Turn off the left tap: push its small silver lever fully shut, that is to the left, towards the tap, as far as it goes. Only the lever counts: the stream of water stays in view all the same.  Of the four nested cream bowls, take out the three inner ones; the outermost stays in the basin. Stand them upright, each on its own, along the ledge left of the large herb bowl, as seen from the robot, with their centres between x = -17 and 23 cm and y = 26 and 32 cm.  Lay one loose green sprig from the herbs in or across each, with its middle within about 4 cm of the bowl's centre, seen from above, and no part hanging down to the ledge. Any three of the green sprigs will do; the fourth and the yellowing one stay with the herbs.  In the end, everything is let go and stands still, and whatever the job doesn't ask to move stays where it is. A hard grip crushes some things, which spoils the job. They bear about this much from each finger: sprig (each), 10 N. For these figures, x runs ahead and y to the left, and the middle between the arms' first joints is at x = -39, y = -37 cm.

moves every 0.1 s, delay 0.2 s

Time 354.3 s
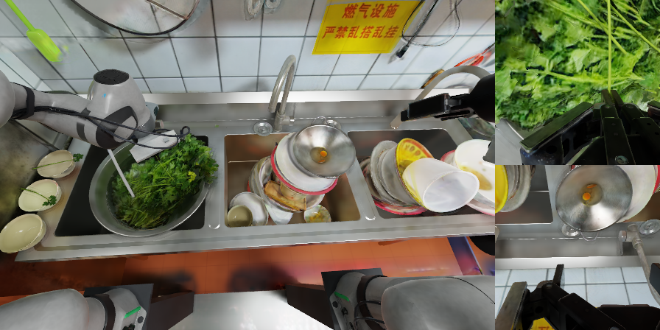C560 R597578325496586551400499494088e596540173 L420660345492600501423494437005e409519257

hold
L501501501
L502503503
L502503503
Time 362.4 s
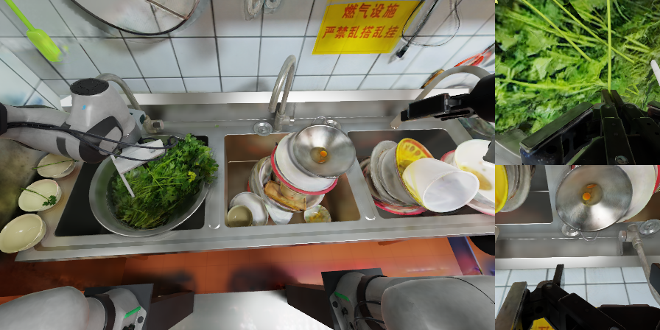C560 R597578325496586551400499494088e596540173 L413659337492600501423495437005e411515249

L499499498
L497499495
L494499493
L492499490
L491498488
L491498486
L491497486
L491496487
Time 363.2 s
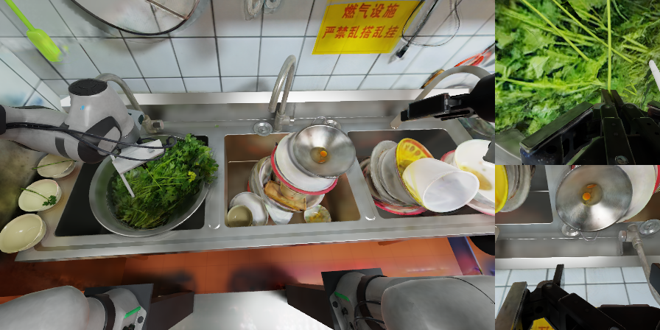C560 R597578325496586551400499494088e596540173 L412659336492600501423494436005e410516249

L492494489
L493493490
L494493492
L495493492
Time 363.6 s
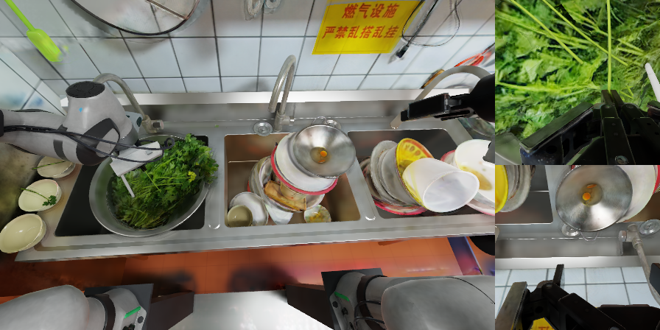C560 R597578325496586551400499494088e596540173 L411660335493600500423494436005e410515249

L495493492
L495493492
L495494493
L496495495
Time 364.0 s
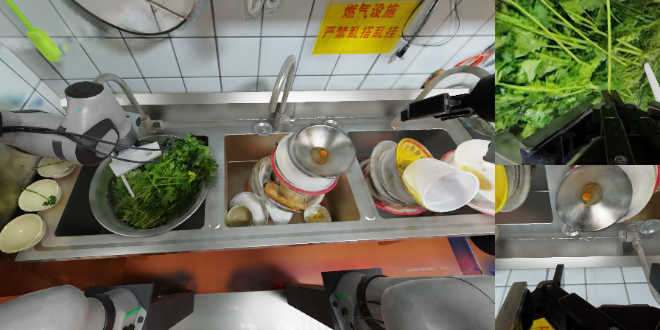C560 R597578325496586551400499494088e596540173 L410660334493600500423494436005e411515248

L499497497
hold
L503501501
L503502502
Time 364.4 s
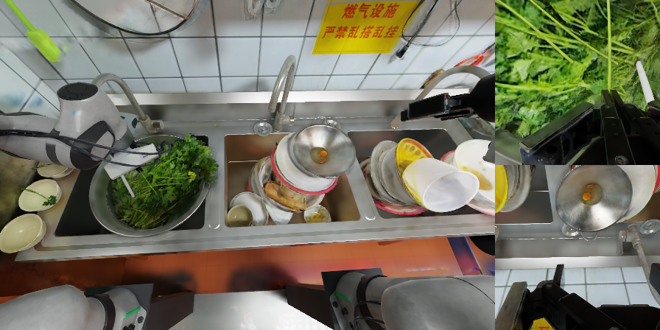C560 R597578325496586551400499494088e596540173 L409658332491600502423494437005e412514245

L503502502
L502502502
L501502502
L501502502
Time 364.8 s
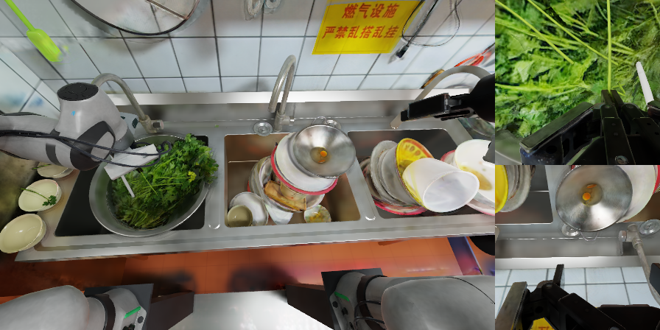C560 R597578325496586551400499494088e596540173 L409658332491600502423494437005e412514244

L501502502
L501502502
L501502502
L501502502
L501502502
L501502502
L500501502
hold
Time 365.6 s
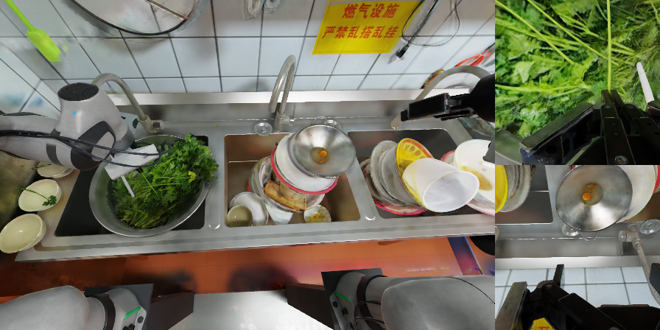C560 R597578325496586551400499494088e596540173 L410658332492600501423494437005e412514245

hold
hold
L497499497
L494499494
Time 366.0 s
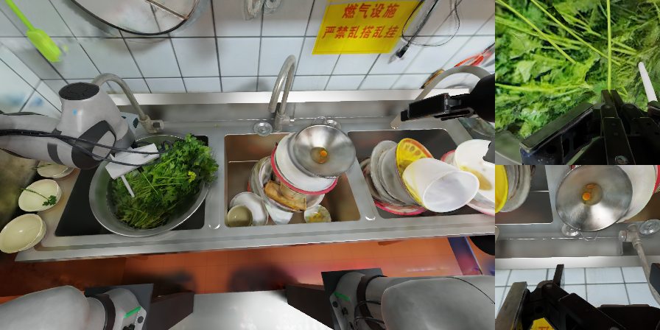C560 R597578325496586551400499494088e596540173 L410658333492600501423495437005e411514245

L493499492
L491499490
L491498488
L490498487
L491497487
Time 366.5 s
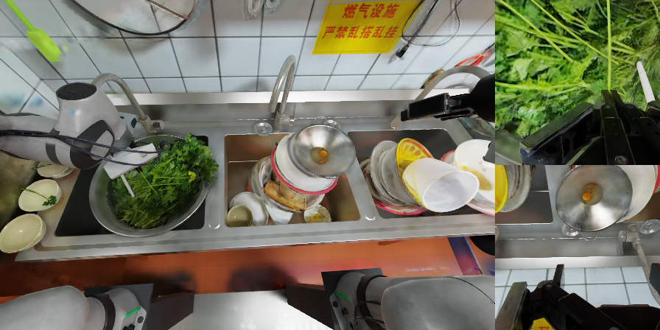C560 R597578325496586551400499494088e596540173 L408658332492600501423495436005e411514245

L493496489
L494495490
L495494491
L495494492
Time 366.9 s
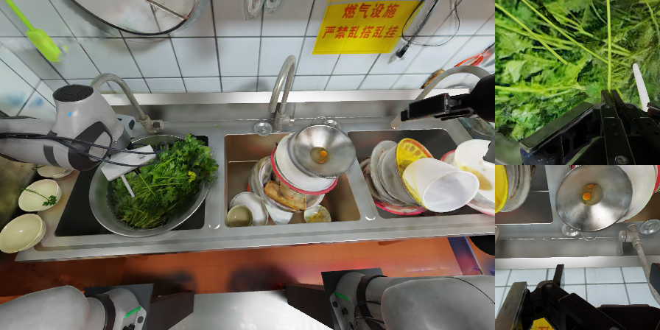C560 R597578325496586551400499494088e596540173 L407659331493600500423495436005e411514245

L495494492
L495494492
L495494492
L495494494
L497496496
L499498499
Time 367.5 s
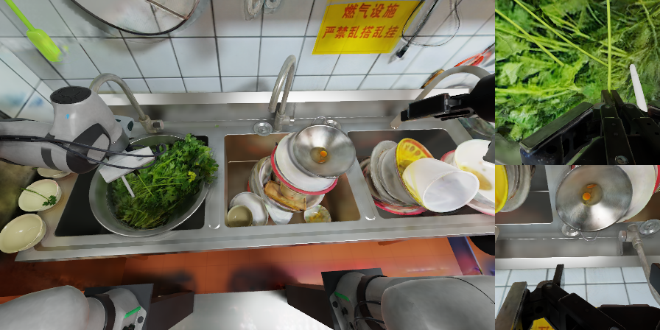C560 R597578325496586551400499494088e596540173 L406658329492600501423495437005e412514243

hold
L502502502
L502503502
L502503502
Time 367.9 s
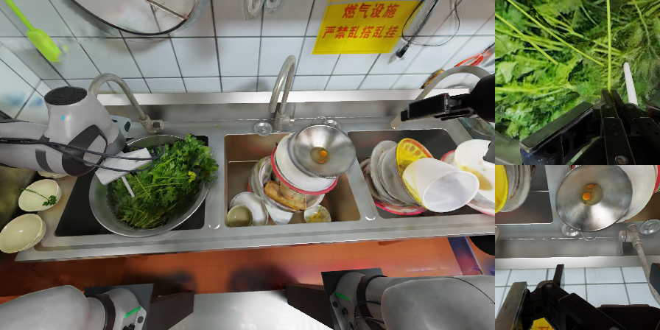C560 R597578325496586551400499494088e596540173 L405657328491600502423494437005e413513241

L502503502
L502503502
L502503502
L501503502
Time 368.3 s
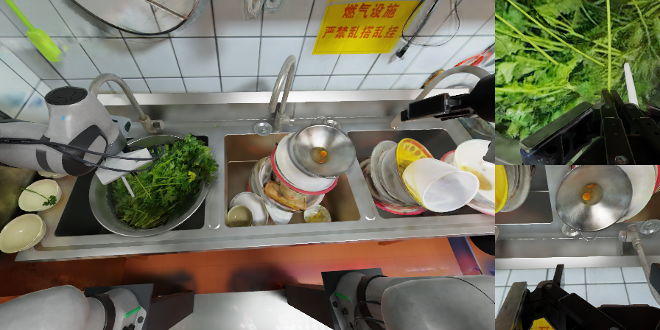C560 R597578325496586551400499494088e596540173 L405657328491600502423494437005e413513241

L501503502
L501502503
L501501503
L500500503
